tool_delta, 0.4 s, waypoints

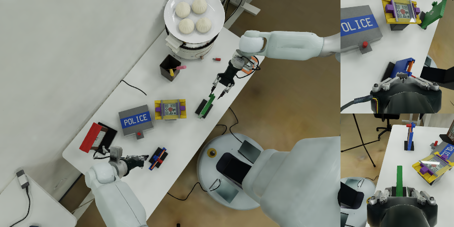R 222 1007 260, -38 71 -59, -84 0 55, 42. L -109 997 -37, 46 87 20, 89 -43 -16, 0. Camera 1176, 0 99 17, 100 0 0

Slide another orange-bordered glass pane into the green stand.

R502501499500501499495 L500500500500500500500
